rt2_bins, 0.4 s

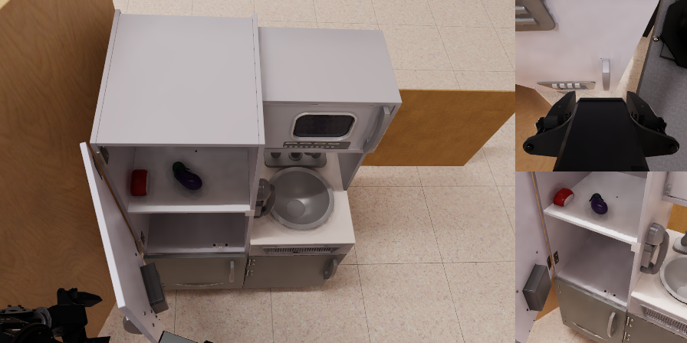R 135 190 138, 19 -47 -86, -95 -32 -4, 56. Camera 1 0 813, 50 -9 -86, -5 -100 7

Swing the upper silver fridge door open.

0 127 130 131 128 128 128 1
